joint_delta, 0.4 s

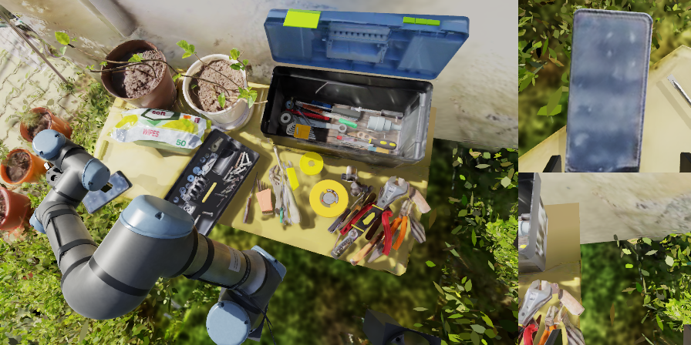R joints -71 -54 -111 -77 82 16, 379 -315 424, 49 1 -87, 1 -100 0, 88. L joints -19 -116 -97 -55 98 -73, 293 822 74, -13 8 -99, 59 81 0, 85. Camera 255 134 1118, 17 16 -97, 25 -96 -11

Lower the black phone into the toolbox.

L502522475510500547502
